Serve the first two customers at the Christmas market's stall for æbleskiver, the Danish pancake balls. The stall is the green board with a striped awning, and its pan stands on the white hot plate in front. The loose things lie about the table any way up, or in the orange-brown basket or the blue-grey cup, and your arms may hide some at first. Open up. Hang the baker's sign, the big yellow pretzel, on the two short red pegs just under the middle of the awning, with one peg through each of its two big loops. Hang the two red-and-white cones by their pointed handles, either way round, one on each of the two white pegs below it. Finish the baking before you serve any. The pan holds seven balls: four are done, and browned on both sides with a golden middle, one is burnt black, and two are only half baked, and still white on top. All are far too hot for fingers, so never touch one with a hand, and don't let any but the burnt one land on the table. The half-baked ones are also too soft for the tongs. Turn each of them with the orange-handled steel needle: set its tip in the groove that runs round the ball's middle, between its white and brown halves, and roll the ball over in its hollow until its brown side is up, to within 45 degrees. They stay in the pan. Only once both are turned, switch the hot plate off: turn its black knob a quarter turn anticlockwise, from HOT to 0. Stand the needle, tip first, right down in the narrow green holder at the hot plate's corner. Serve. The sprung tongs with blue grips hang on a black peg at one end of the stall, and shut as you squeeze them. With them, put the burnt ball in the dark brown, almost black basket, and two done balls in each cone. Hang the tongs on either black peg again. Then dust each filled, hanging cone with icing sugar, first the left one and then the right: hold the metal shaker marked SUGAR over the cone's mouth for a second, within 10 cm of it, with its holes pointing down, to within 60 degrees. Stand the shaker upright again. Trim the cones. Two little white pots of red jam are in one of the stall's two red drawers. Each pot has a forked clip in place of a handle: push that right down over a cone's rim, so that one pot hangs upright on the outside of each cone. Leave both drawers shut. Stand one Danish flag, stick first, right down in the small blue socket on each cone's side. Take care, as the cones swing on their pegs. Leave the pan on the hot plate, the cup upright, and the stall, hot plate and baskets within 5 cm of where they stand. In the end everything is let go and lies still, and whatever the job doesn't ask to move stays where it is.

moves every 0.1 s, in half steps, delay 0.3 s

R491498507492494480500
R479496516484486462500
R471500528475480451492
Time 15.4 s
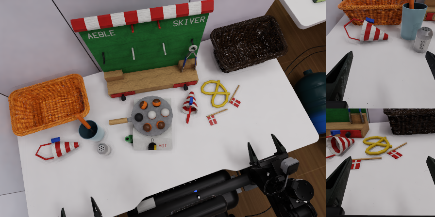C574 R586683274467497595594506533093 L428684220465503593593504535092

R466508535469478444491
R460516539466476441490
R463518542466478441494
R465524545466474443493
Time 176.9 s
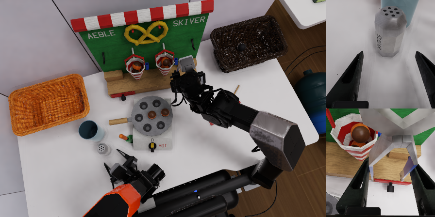C574 R518671336480550584596492527046 L448704259426526562565501576065

R512504502
R499498497
R499498497
hold
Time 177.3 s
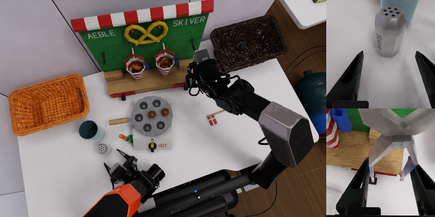C574 R529679340476563574595500531046 L448704259426526562565501576065

hold
hold
R498496499
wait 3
R495504515497502501500
R490510528495506502500
R490512526496506501500
R495522526
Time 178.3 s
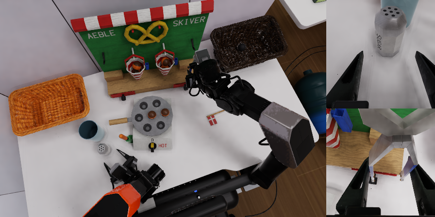C574 R528679340476562574595500531046 L448704259426526562565501576065

R496516524
R499512521498500499500
R498514516
R501514515
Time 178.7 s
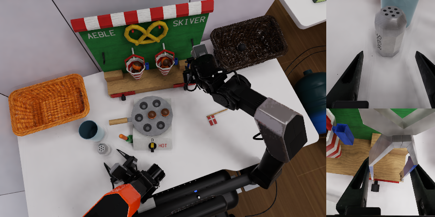C574 R527679344477563574596501529046 L448704259426526562565501576065

R499512515
R499512515
R498512516
R499514515
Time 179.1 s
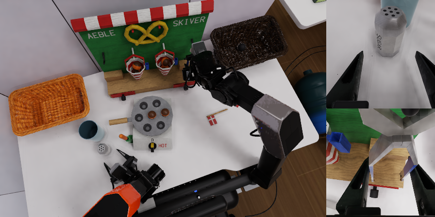C574 R526680347477563574596501529046 L448704259426526562565501576065

R500510511
R501508504
R501504504
R501502503
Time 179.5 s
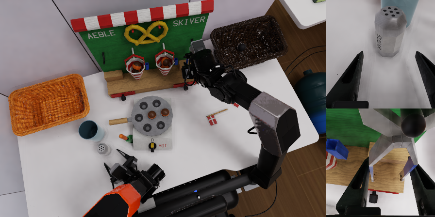C574 R526681349477563574596501529046 L448704259426526562565501576065

R501502503
R501502503
R501504503
R501504503
R501504503
R501504503
R501504503
R501504503
R502502501
R502502501
hold
R502500501500500500520
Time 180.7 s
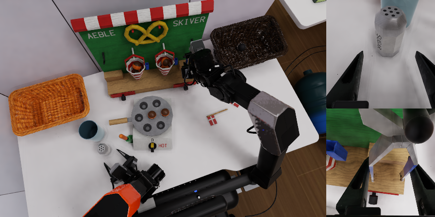C574 R526682350477564574596501529046 L448704259426526562565501576065

R502500501500500500520
R500502500500500500510
hold
hold
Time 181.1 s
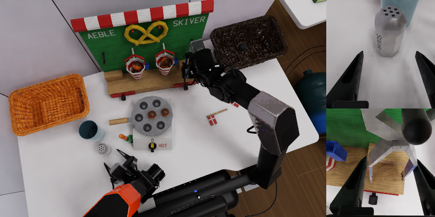C574 R526682350477563574596501529054 L448704259426526562565501576065

hold
R504494489
R507484481
R513466464
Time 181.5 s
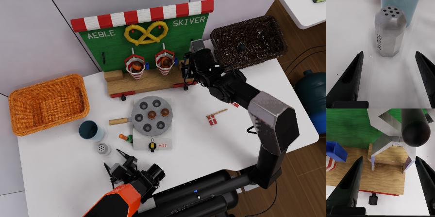C574 R526682350477563574596501529064 L448704259426526562565501576065

R516450450
R514448450
R513452458
R509472476
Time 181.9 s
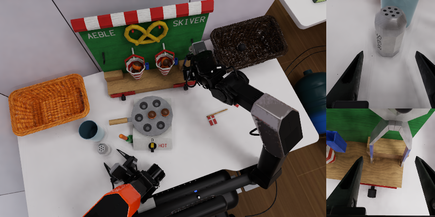C574 R527680346477565573596500530064 L448704259426526562565501576065

R504486489
R503496497
hold
hold
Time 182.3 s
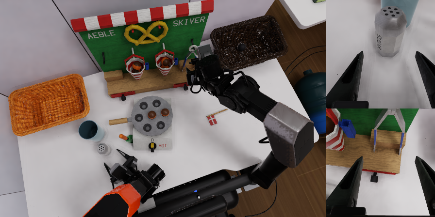C574 R529673339476563574595501530064 L448704259426526562565501576065

L484506513502508501500
L474510525503514499500
L461504524506514496500
L466500517506510496500
L467498516505508498500
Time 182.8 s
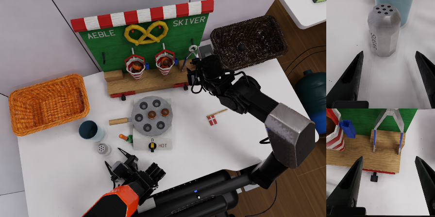C574 R529672339476563574595501530064 L448706261429526565568503574065

L470500512505506498500
L475506510
L483510506500502500500
L487510506
